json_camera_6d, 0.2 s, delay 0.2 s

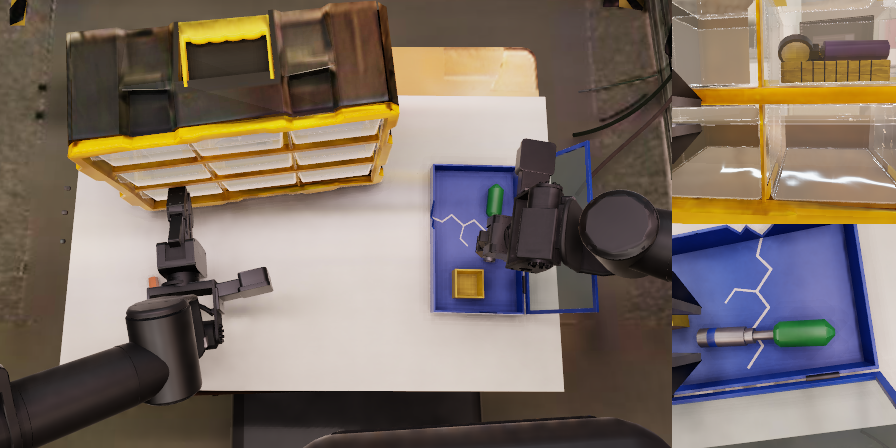R 250 41 913, 0 19 98, 98 17 -3, 29. L -238 -37 894, -13 -94 32, 2 32 95, 13. Camera 975, 0 -18 -98
{"right": {"position": [0.250, 0.041, 0.913], "rotation": [0.173, -0.967, 0.186, 0.985, 0.170, -0.035], "gripper": 0.029}, "left": {"position": [-0.238, -0.037, 0.894], "rotation": [0.991, -0.133, 0.024, 0.021, 0.325, 0.946], "gripper": 0.013}}

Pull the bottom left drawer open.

{"right": {"position": [0.250, 0.041, 0.913], "rotation": [0.175, -0.967, 0.186, 0.985, 0.171, -0.036], "gripper": 0.030}, "left": {"position": [-0.232, 0.007, 0.886], "rotation": [0.991, -0.133, 0.026, 0.018, 0.323, 0.946], "gripper": 0.000}}
